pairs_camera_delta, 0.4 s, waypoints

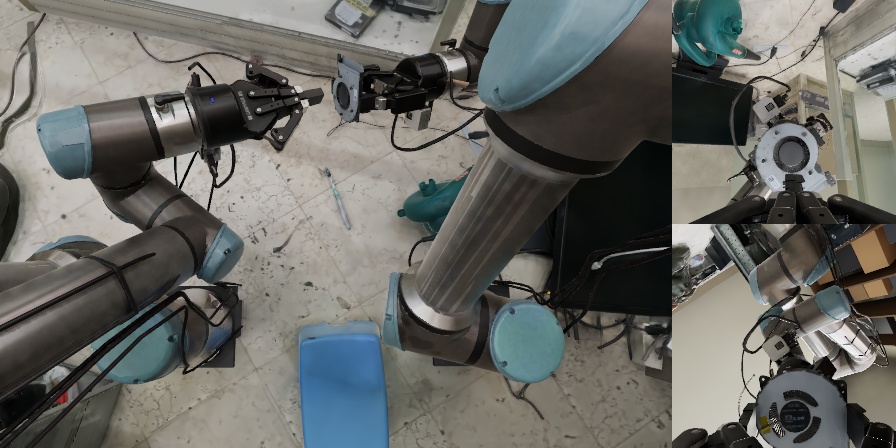R 17 -197 553, -87 32 -38, 50 58 -65, 73. L -33 -183 517, 87 -32 39, -39 -91 14, 0. Camera 956, 0 -17 -99

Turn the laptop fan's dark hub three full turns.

R: position x=+0 y=+0 z=+0 rotation rx=-0.1 ry=+0.1 rz=+0.1 grip=-40 | L: position x=+12 y=-4 z=+18 rotation rx=+0.1 ry=-0.9 rz=-0.2
